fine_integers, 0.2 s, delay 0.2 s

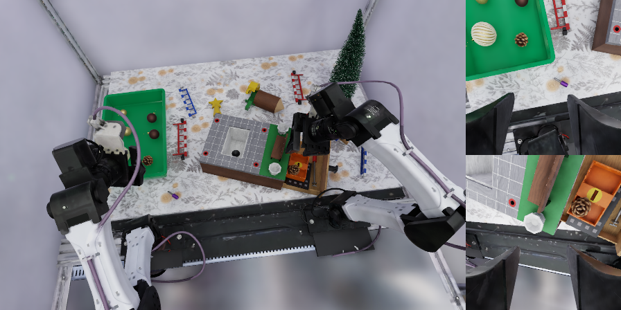R 169 -167 219, 38 30 -87, -6 -94 -35, 56. L 153 301 251, 73 -15 -66, -19 -98 1, 63. Camera -167 44 881, 46 -3 -89, -11 -99 -2
16869,-16657,21861,-27478,1858,-5280,5613,15301,30072,25123,27720,-2597,12478,6339

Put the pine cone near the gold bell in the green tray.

16368,-20634,11742,-27956,4993,-2442,5560,15300,30047,25136,27711,-2619,12480,6406
